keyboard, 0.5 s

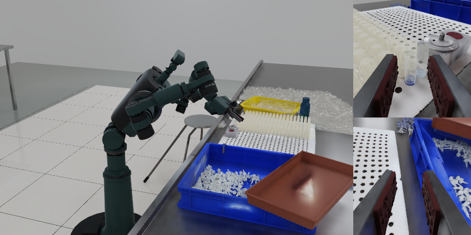R 298 626 1692, 72 49 -50, -48 -18 -86, 19. L 294 723 1996, 47 26 -84, -87 0 -49, 21. Base. Camera 826, 0 34 94, 100 0 0

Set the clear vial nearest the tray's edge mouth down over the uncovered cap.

L> a16 r52 w36 l1 x1 B 0 0 0.1
